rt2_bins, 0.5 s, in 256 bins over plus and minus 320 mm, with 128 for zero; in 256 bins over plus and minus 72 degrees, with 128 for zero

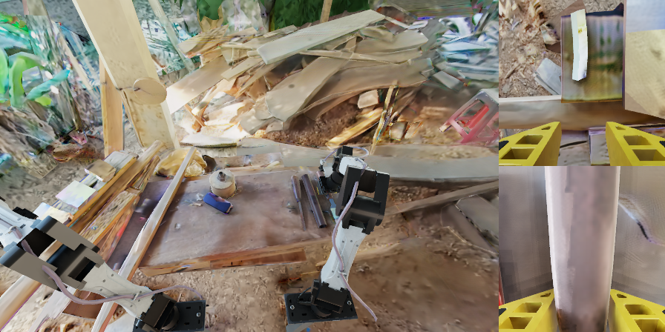R 413 -366 15, 23 4 -97, 7 -100 -2, 31. L 211 634 191, 16 31 -94, 89 -45 0, 32. Camera -117 -11 826, 65 -4 -76, -7 -100 -1

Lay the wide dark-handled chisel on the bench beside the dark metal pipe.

0 128 128 127 128 128 128 255 128 128 128 128 128 128 169
